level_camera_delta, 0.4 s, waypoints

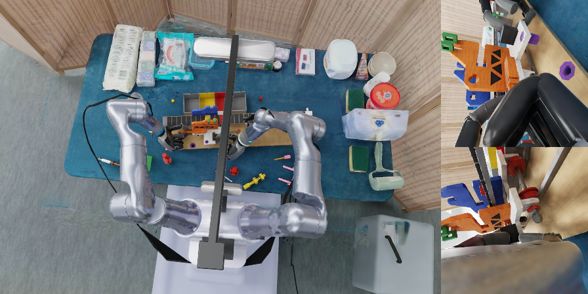R -16 1241 411, -78 24 58, 7 95 -30, 13, tips -10 102 112, -23 122 132, -28 81 85, -45 82 78, -63 85 73. L -134 1242 445, 83 27 48, -13 94 -31, 13, tips -6 95 114, 14 114 144, 16 84 79, 34 89 74, 51 87 66. Camera 1304, 0 96 29, 100 0 0

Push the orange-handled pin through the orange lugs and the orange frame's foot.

R499500501500500500498t500499501i500500500 L501500500498501500507t500500500i500500500
